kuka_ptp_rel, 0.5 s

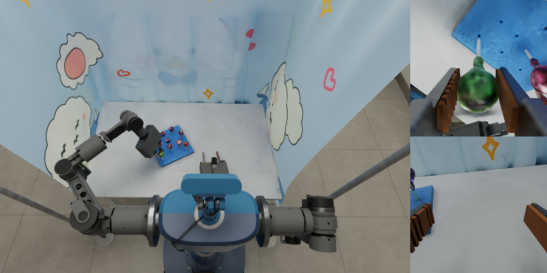R joints 113 -93 72 -62 -73 -71, 398 -24 62, 98 16 -14, 15 -98 -13, 68. L joints -3 51 -85 -113 82 -119, 384 234 97, -14 -37 -92, 96 -29 -3, 26. Camera -174 26 1229, 50 -2 -86, 0 -100 2

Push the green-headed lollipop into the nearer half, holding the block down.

R: PTP_REL {A1 10.96, A2 -14.66, A3 -12.78, A4 25.19, A5 22.28, A6 -22.80}
L: GRIP(9.8)
